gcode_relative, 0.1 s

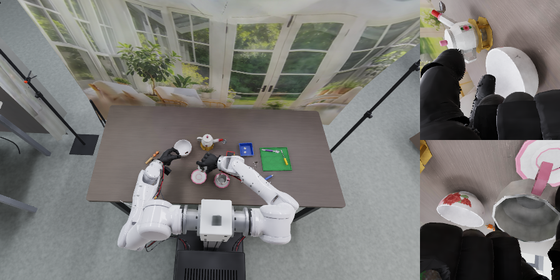R 398 58 106, -24 40 -89, -69 -71 -13, 56, tips -6 -105 202, 2 -180 198, -3 -123 118, 10 -123 107, 24 -121 99. L 452 217 129, 33 -93 -14, 69 34 -64, 29, tips -23 120 197, -21 160 195, -28 122 116, -12 121 111, 6 120 103. Camera -155 36 1408, 49 -1 -87, 2 -100 2

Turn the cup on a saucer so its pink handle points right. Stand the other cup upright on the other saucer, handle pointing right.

T1 G91 G1 X-4.3 Y5.1 Z-6.4 A-2.5 B-0.9 C1.9 S13.2
T2 G91 G1 X0.1 Y14.7 Z-5.2 A3.8 B-0.1 C0.4 S28.0
